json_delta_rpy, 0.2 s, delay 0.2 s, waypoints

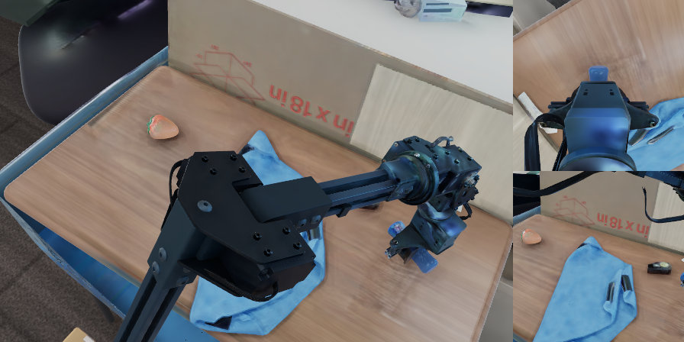R 361 -167 49, 1 0 -100, -91 41 -1, 23. Camera 17 -163 572, 50 34 -80, 57 -82 0

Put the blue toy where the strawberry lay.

{"arm": {"position": {"x": 25.1, "y": 2.2, "z": -36.8}, "rotation": {"roll": -0.6, "pitch": 0.5, "yaw": 1.1}, "grip": 0.00}}
